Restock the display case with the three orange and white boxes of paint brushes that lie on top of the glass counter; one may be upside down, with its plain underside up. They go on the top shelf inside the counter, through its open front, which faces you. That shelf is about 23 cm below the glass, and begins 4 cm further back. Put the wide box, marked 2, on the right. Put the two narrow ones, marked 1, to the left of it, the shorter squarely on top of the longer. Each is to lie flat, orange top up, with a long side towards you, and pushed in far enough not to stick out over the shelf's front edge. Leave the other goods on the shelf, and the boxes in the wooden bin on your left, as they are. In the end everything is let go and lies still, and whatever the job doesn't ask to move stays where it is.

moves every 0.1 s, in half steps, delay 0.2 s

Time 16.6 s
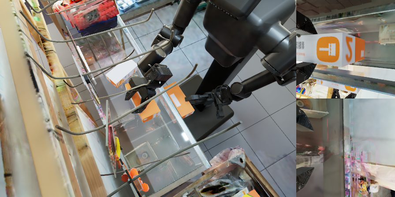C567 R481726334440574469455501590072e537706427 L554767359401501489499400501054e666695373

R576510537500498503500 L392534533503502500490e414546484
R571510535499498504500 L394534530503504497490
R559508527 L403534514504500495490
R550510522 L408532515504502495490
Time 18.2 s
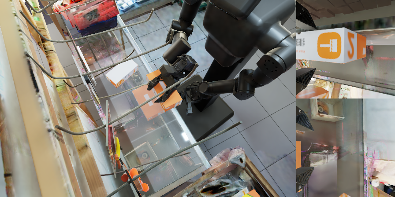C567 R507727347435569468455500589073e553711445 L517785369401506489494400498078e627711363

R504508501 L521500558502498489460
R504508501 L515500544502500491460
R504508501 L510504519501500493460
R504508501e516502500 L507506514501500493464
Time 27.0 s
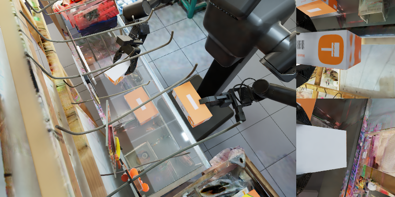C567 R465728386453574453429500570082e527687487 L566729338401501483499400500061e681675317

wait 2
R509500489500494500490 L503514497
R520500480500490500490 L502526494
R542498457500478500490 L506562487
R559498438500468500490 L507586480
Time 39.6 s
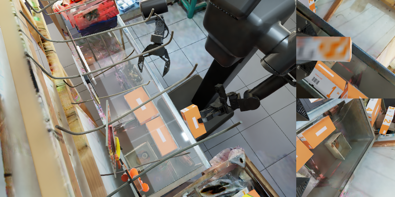C567 R507711364482561423403499523104e520672496 L569756325411501455476584548044e674690371

L489516501449498477490e497510485
L482516500458498482490e496516470
L442524506475506489490
L413534496487502497490
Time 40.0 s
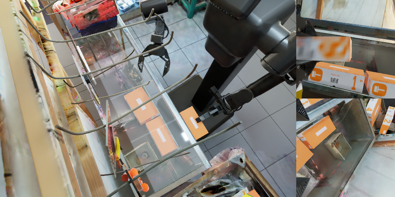C567 R507711364482561423403499523104e520672496 L568761324412501453496599509044e672691372

L397530482493500502490
L391526480e427558450
L401512470e439548439
L407502473497504503490
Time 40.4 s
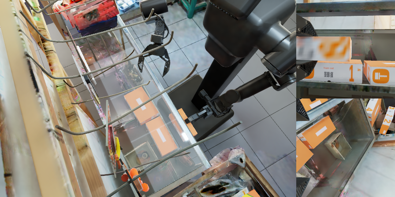C567 R507711364482561423403499523104e520672496 L554769323412502453502600501044e662699368

L422500467
L430500468e450526457
L453506481e464518456
L474510493497504503490
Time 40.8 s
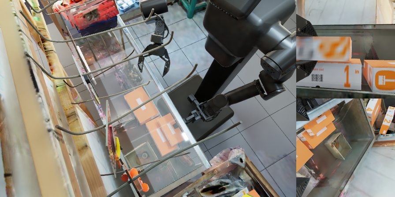C567 R507711364482561423403499523104e520672496 L538772317412502453502600501044e652706360

L492510501499504502524
L494504500500502503524
L496498502500502503520
L499502502500500500508e499502486
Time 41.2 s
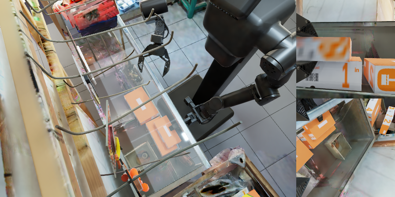C567 R507711364482561423403499523104e520672496 L534774315411501454501600500053e647709355

L509500508e510498485
L517498514501502498500
L534500522502502494500
L549504526504502493500
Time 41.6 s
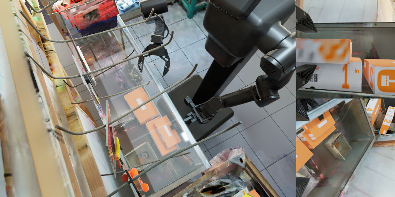C567 R507711364482561423403499523104e520672496 L534773315412501453501600500066e648708353

L543506524502502494460
L530506518504502495460
L515502510503502497460e516494482
L508502507503500497470e511496478
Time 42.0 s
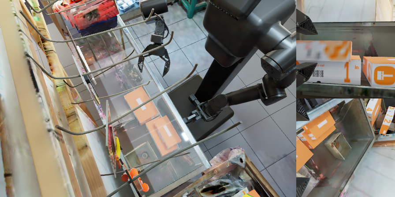C567 R507711364482561423403499523104e520672496 L541773319411505454504600502049e654706354

L496500505500502497481
L490498499500502500491
L493500496
L493502496
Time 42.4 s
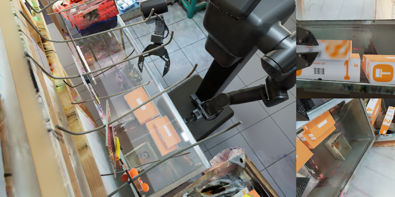C567 R507711364482561423403499523104e520672496 L542774320411507454507600503011e656705352

L485502495
L478500492
L466500487
L459500483
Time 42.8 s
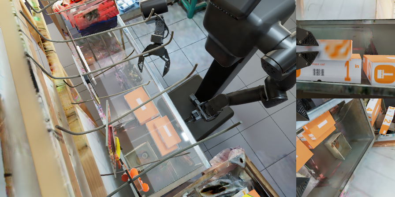C567 R507711364482561423403499523104e520672496 L540774318411507454507600503010e655706351

L463498484e474510475
L472498489e481506476
L484498497
L496500499
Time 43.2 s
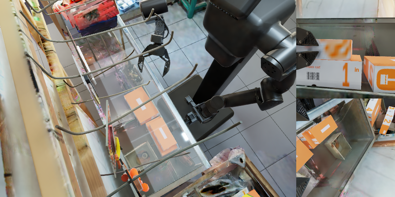C567 R507711364482561423403499523104e520672496 L534774315412508454507600504010e651708349

hold
hold
L510502506
L521502510
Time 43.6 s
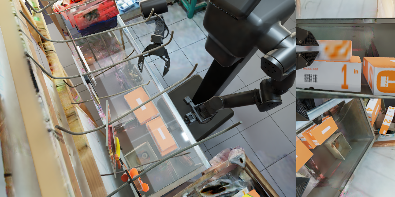C567 R507711364482561423403499523104e520672496 L532774315411507454506600503010e650708347

L546498524503500497540
L566494536502500494540
L583492545505502491540
L587490546508502488540
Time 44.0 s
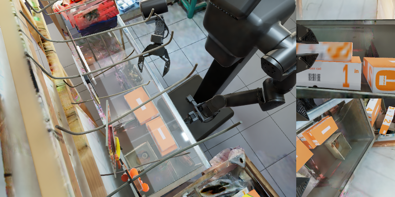C567 R507711364482561423403499523103e520672496 L537772317412508454507600503029e654706348

L577490540506502490540
L563492534505502491540
L544496522502500494529
L529498515501500496517
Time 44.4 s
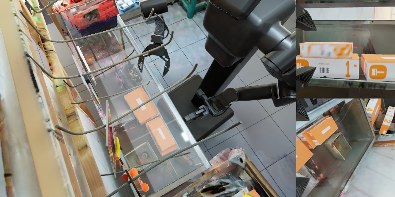C567 R507711364482561423403499523103e520672496 L552770325412515455513599507080e667699350

L515498507501500498507
L507500504
hold
hold
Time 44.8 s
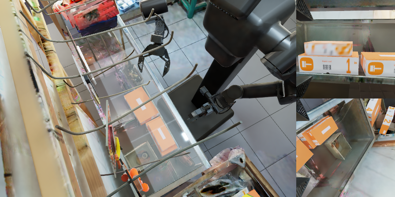C567 R507711364482561423403499523103e520672496 L556769327412517455515599508103e671696350

hold
hold
hold
hold
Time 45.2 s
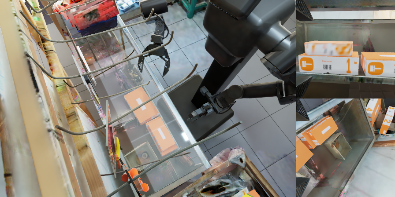C567 R507711364482561423403499523103e520672496 L557769327412517455515599508103e671696350

hold
hold
hold
hold
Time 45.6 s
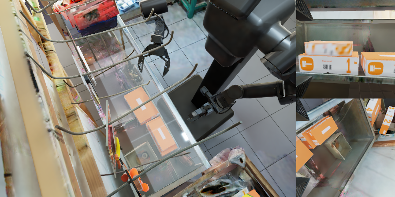C567 R507711364482561423403499523103e520672496 L557769327412517455515599508103e671696350

hold
hold
hold
hold
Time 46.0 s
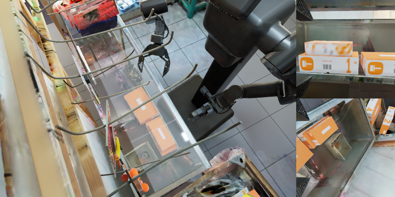C567 R507711364482561423403499523103e520672496 L557769327412517455515598508103e671696350

done
